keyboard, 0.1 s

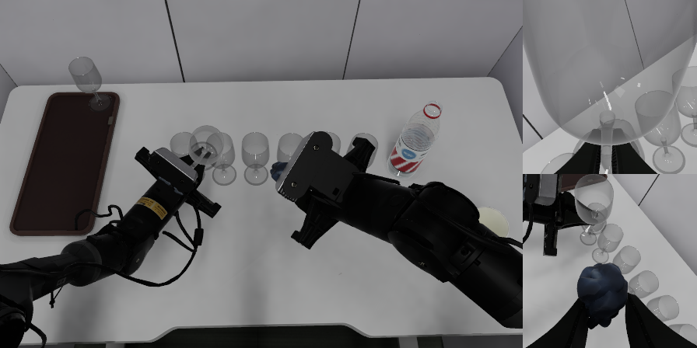R 48 523 270, -47 68 57, 56 -27 78, 24. L -108 676 395, 46 23 86, 78 35 -52, 7. Camera 866, 0 88 47, 100 0 0

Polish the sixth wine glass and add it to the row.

R> a1 s1 x24 L> a25 f4 w1 k3 q4 l2 x7
